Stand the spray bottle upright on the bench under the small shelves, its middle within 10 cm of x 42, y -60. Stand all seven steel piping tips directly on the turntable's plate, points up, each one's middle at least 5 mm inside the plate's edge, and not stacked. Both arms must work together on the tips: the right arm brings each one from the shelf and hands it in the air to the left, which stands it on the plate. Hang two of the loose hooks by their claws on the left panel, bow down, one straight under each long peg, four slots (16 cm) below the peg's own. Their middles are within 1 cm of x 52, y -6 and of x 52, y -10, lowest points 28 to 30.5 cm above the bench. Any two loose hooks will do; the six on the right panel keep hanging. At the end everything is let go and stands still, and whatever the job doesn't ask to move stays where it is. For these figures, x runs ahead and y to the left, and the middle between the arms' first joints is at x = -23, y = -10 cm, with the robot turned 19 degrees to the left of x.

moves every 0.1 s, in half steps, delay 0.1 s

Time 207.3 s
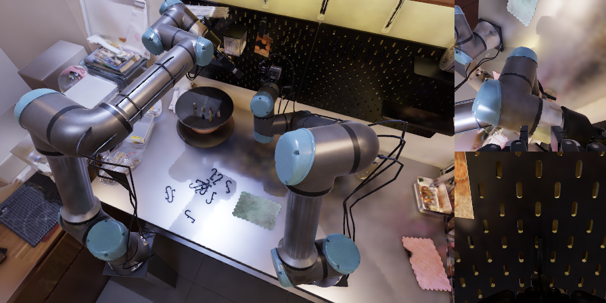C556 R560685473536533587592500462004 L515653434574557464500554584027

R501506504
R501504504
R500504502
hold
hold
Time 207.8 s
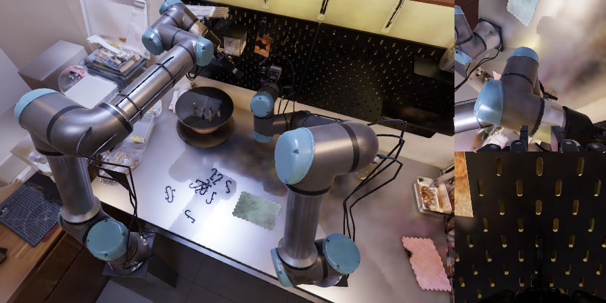C556 R560686474536534587592500462004 L515653434574557464500554584027

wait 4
R502498502
R503500505
R504500509
R504500511
R504502511
R504504509
R504504509
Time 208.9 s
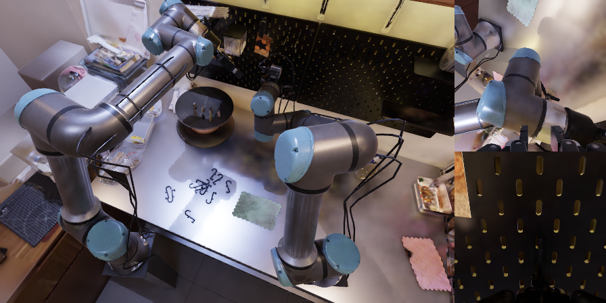C556 R561686475536533587592500462004 L515653434574557464500554584027

R504504509
R504502507
R501502506
hold
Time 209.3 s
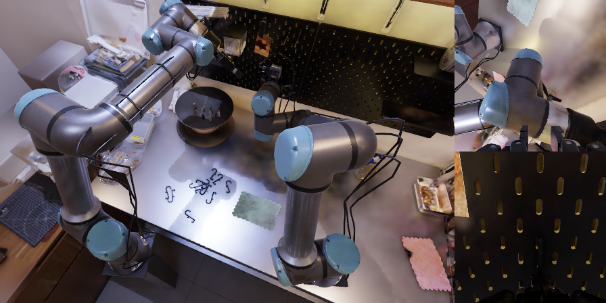C556 R561687476536534587592500462004 L515653434574557464500554584027

R500502502
R500504500
R500506500
R500506498
R500508498
R499508496
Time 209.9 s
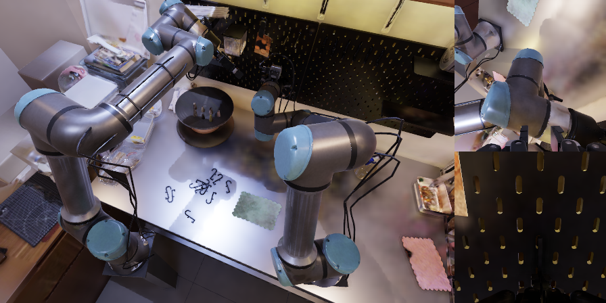C556 R561687476536533587592500462004 L515653434574557464500554584027

R499508496
R499510496
R497510496
R497510496
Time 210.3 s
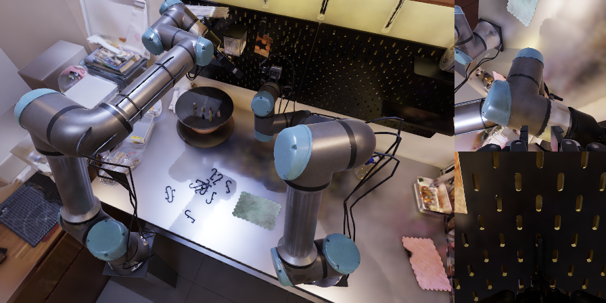C556 R561688476536533587592500462004 L515653434574557464500554584027

R497508496
R497506496
R497504496
R497504496
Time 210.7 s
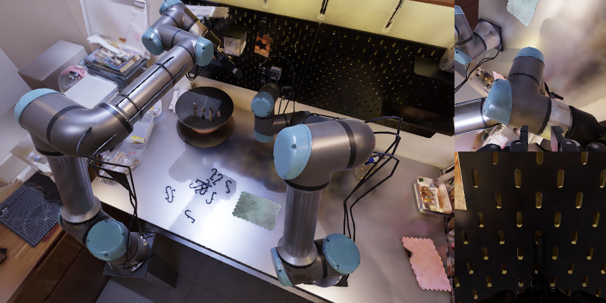C556 R561688476536533587592500462004 L515653434574557464500554584027

R497504496
R497504496
R498504498
R498504498
R498504498498498500518
R498502498498498500518
R498502498498498500518
R497502496498500500518
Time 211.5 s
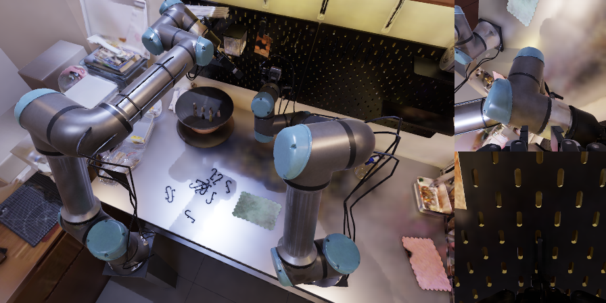C556 R561689476536534587593500462010 L515653434574557464500554584027

R495494487500500500506
R491490475
R487486468
R484484462
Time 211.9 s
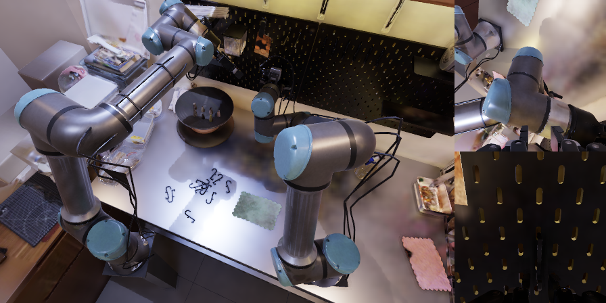C556 R561689475536534587593500462022 L515653434574557464500554584027

R484484462
R485484464
R485486468
R478472451
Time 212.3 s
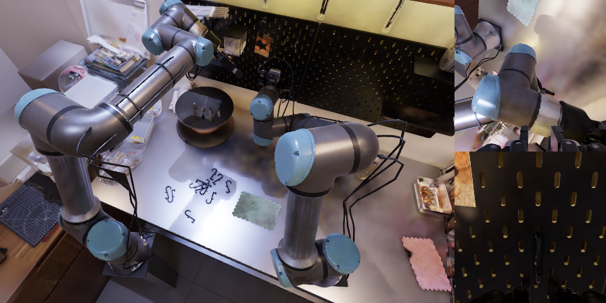C556 R559687471536534587593500462022 L515653434574557464500554584027

R472458432
R476460440
R480468453
R488480472
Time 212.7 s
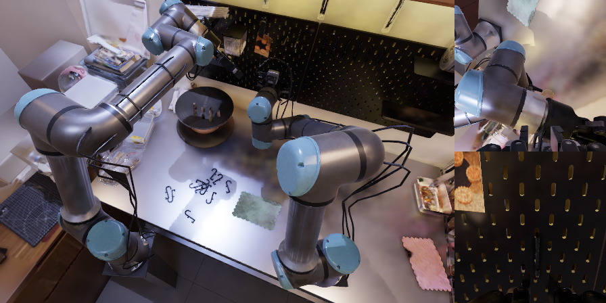C556 R557684464536534587593500462022 L515653434574557464500554584027

R493488485
R496494493
R497496496
R498496498
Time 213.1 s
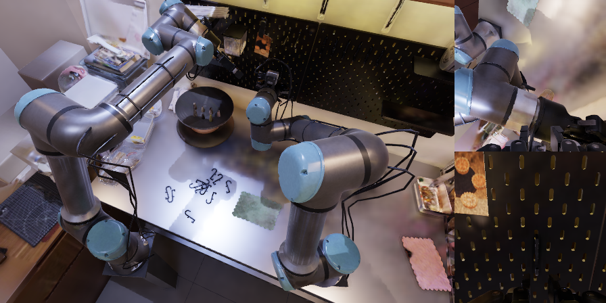C556 R556682462536534587593500462022 L515653434574557464500554584027

hold
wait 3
R500500500485488468500
R500500500473474434500
R500500500460462402500
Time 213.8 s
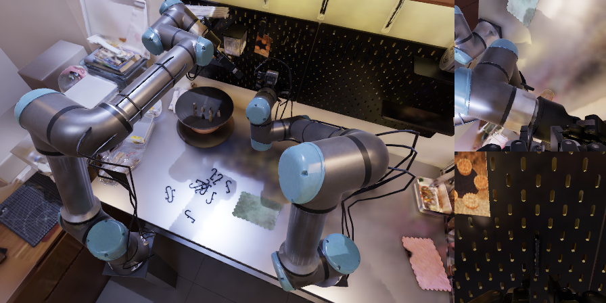C556 R555682462536534587593496464022 L515653434574557464500554584027

R500500500452454381500
R500500500446448370500
R502500500444446364500
R502500500444446360500
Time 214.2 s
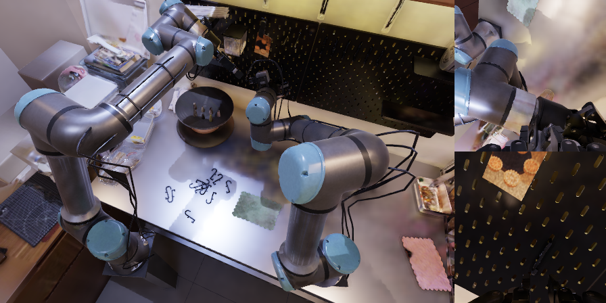C556 R555682462535534587585450485022 L515653434574557464500554584027

R502500502444446360500
R502502502444446360500
R502502502444446360500
R502502502441446359500
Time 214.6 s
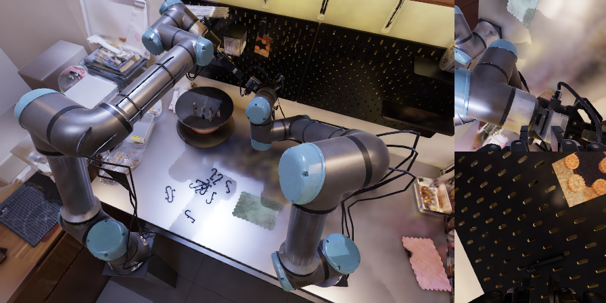C556 R555682462535534587543411517022 L515653434574557464500554584027

R502502502441446359500
R502502500456458393500
R500502500469472427500
R500502500484484458500
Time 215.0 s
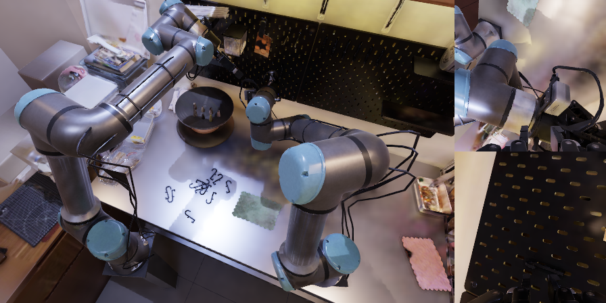C556 R555682462536534587485410541022 L515653434574557464500554584027

R500502500492492479500
R501498494494494491500
R503488475495494497500
R507474444493490504500
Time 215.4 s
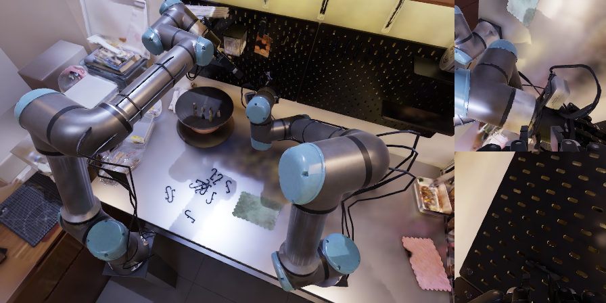C556 R555681461535534587471415545022 L515653434574557464500554584027

R511462404489484508500
R513456363486478511500
R510462327482474514500
R506476295481470516500
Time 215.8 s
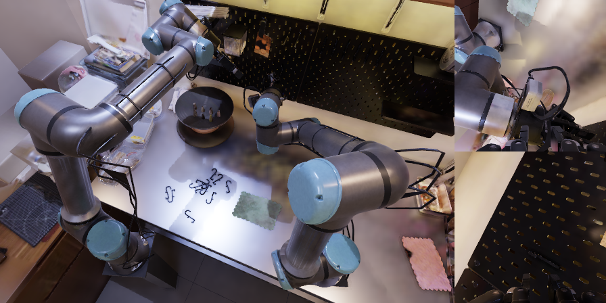C556 R556677452529538588470417546022 L515653434574557464500554584027

R498498274479470518500
R490522265480470520500
R483544271480472522500
R478558290482474520500
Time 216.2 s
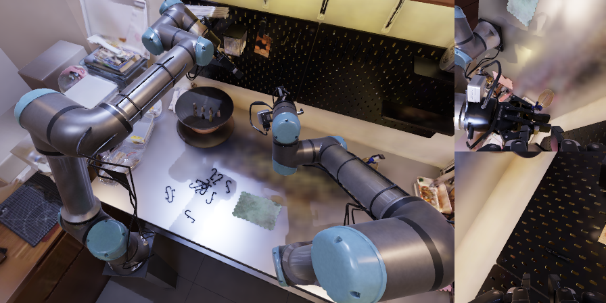C556 R556675426515547587469419549022 L515653434574557464500554584027

R477562323485478519500
R480554369489484515500
R485540415492490510500
R490526451495494507500
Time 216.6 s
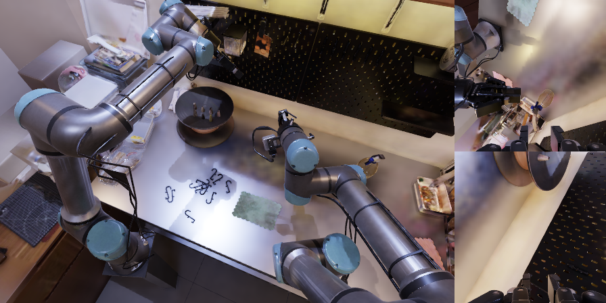C556 R554681404503553585470420551022 L515653434574557464500554584027

R495516475
R498510488
R501506496
R502504498
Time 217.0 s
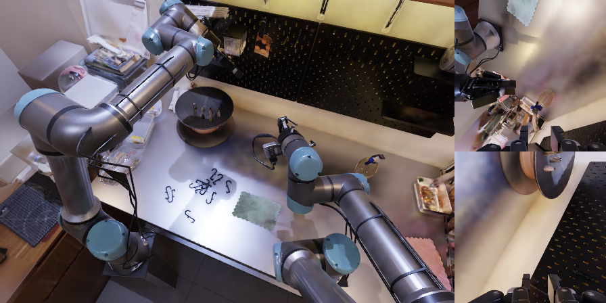C556 R553683399500554584470420552022 L515653434574557464500554584027

hold
hold
L505512493502504502500
L518548470511514506500
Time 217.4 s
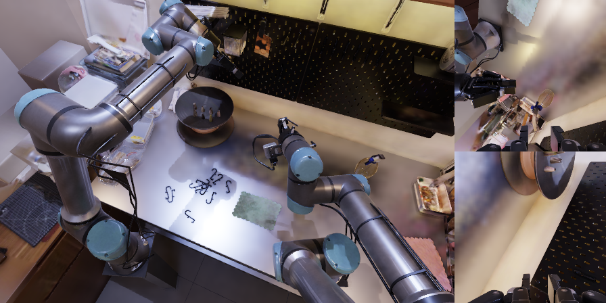C556 R553684399500554584471420552022 L515653434574557464500554584027

L538600433523528514500
L555662389539546521500
L562716343555564528500
L549680366545556524500
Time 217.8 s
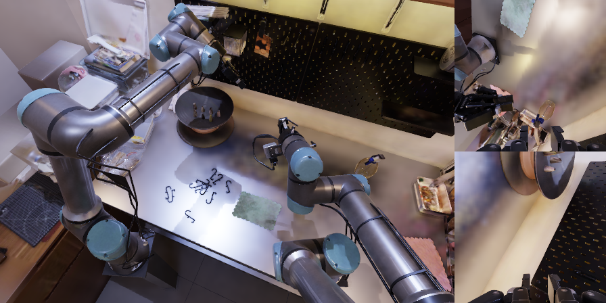C556 R553684399500555584471420552022 L519664427567563462506547588027

L539712339554570526500
L521738318563584528500
L511694351551570522500
L491718331560586527500
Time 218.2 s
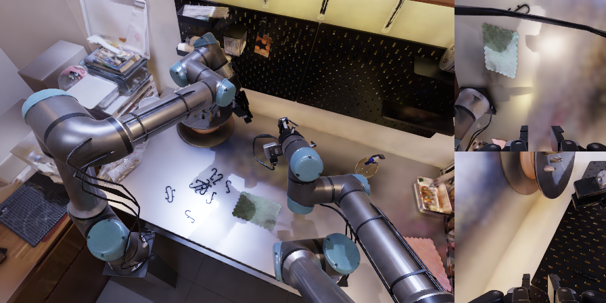C556 R553684399500555584471420552022 L524690408548579461527528592027

L467728325567598527500
L466680360553580522500
L447690356560592523500
L428684363560596523500
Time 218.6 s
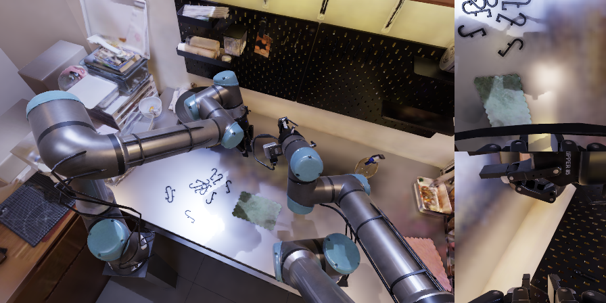C556 R553684399500554584471420552022 L522716388526592469557511581027

L411680371562604524500
L404664387560602525500
L409634412553590522500
L429596439540570516500
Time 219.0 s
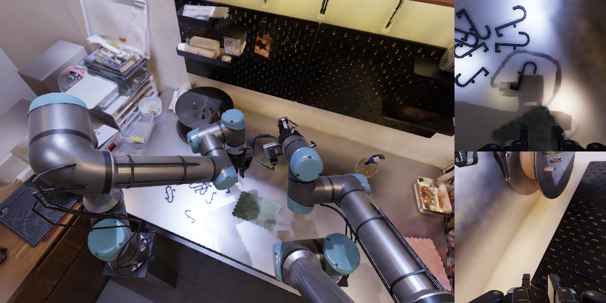C556 R553684399500554584471420552022 L513738373507599486584501554027

L452560463527546511500
L471532479515526505500
L485516489509514502500
L493506495504506501500
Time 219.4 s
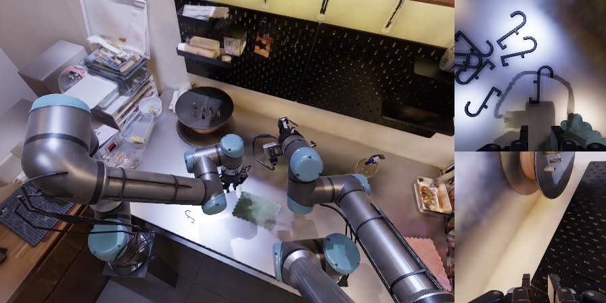C556 R553684399500554584471420552022 L506747367500600499594500533027

L497502496
hold
hold
hold
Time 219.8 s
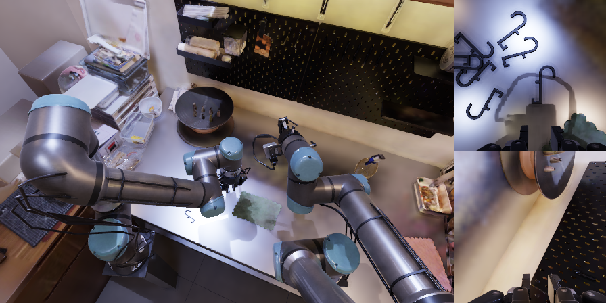C556 R553684399500554584471420552022 L505748367500600500595500531027

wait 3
L498532513
L491594536
L483626546
L482614540
L484582530
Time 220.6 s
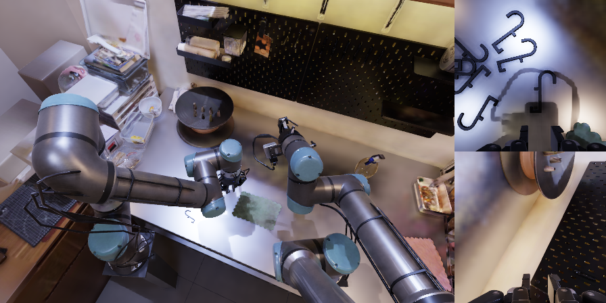C556 R553684399500554584471420552022 L505755370500600501595500531027

L489548516
L493526507
L495514505
L496508503
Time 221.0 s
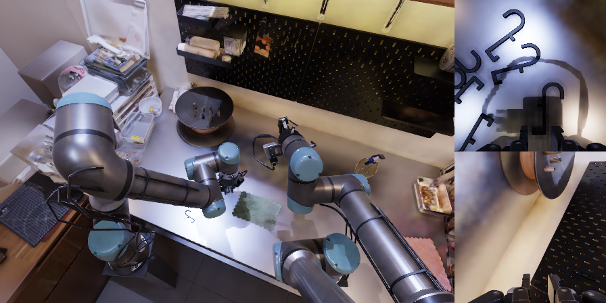C556 R553684399500554584471420552022 L504762372500600500595500531027

L498504500
hold
hold
hold
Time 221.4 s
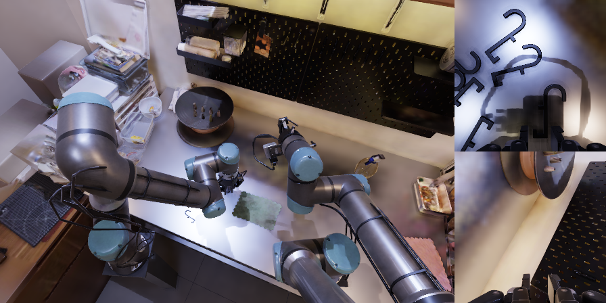C556 R553684399500554584471420552022 L503763372500600500595500531027

hold
L500500500
L502502500
L502504502
L502506502
L502506502
L502506502
L502504500
L502504500
L500504500
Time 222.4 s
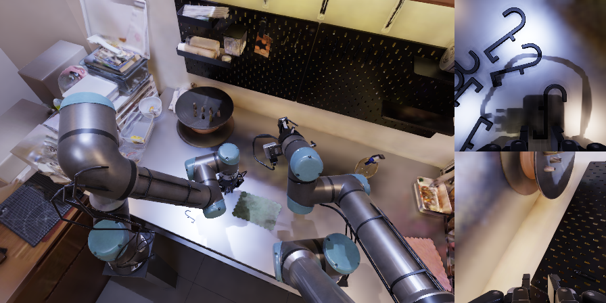C556 R553684399500554584471420552022 L504764372500600500595500531027

L500504500
L500506500
L500504500
L500504500
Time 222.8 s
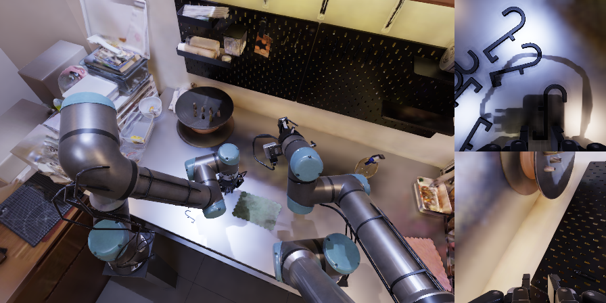C556 R553684399500554584471420552022 L504765372500600500595500531027

L500504500
L500504500
L500500500
hold
L500498500
L498496500
L498494500
L500492500
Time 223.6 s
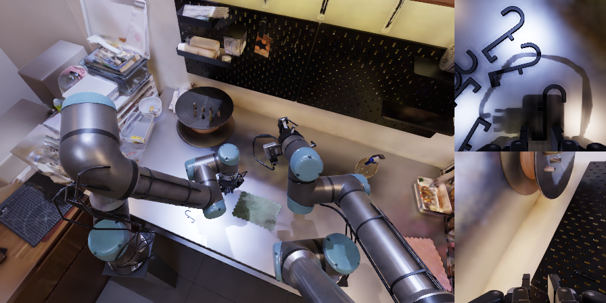C556 R553684399500554584471420552022 L504765372500600500595500531027

L500490500
L502490502
L504492501500500498474
L504494501500500498474
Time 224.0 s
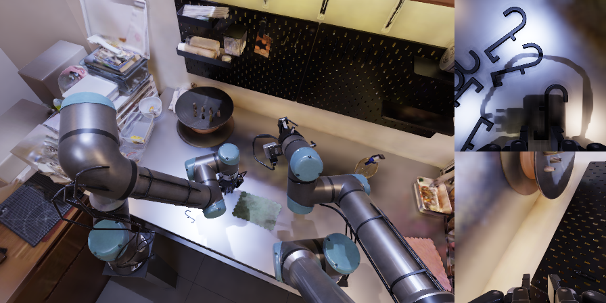C556 R553684399500554584471420552022 L503764372499600500595501531027

L502496502500500498474
L502496502
L502496502502500500484
L502496502502500500486
